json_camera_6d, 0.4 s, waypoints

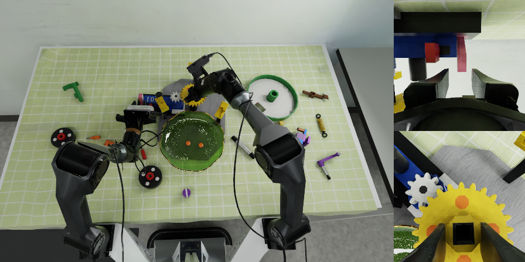R -9 -144 869, -36 1 93, 74 -60 29, 30. L -219 -102 896, 3 -79 61, -100 -5 -2, 30. Camera 868, 3 -41 -91
{"right": {"position": [-0.009, -0.144, 0.869], "rotation": [-0.566, -0.798, -0.207, 0.742, -0.602, 0.295], "gripper": 0.030}, "left": {"position": [-0.219, -0.102, 0.896], "rotation": [-0.044, 0.611, 0.791, -0.999, -0.049, -0.018], "gripper": 0.030}}

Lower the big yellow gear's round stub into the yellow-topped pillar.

{"right": {"position": [-0.009, -0.143, 0.877], "rotation": [-0.567, -0.797, -0.206, 0.736, -0.603, 0.307], "gripper": 0.000}, "left": {"position": [-0.220, -0.102, 0.896], "rotation": [-0.038, 0.608, 0.793, -0.999, -0.037, -0.019], "gripper": 0.031}}
